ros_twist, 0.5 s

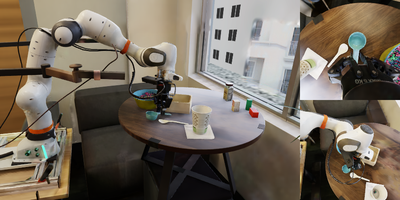R 589 -93 28, -17 -21 -96, -32 94 -15, 31. Camera 272 -1163 548, 22 90 -38, 97 -24 0

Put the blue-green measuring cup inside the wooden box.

twist: {linear: {x: -0.001, y: 0.000, z: -0.001}, angular: {x: 0.00, y: 0.01, z: 0.01}}
gripper: {position: 0.000}
